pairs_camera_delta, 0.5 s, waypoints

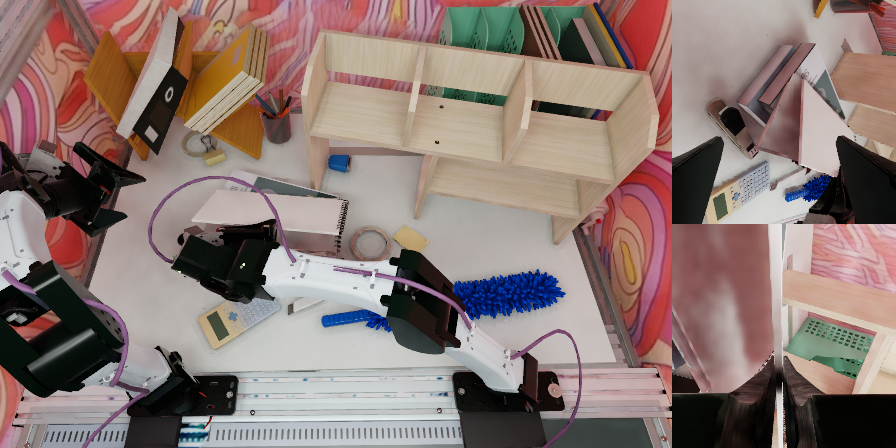R -131 1 801, -5 -51 86, 3 -86 -51, 5. L -401 -54 778, 27 -29 92, 59 -70 -40, 93. Camera 849, -1 -50 -86

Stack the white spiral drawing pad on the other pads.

R: position x=-5 y=-4 z=+7 rotation rx=+1.6 ry=-0.2 rz=+1.2 grip=-5 | L: position x=+0 y=+0 z=+0 rotation rx=+0.0 ry=+0.0 rz=-0.1
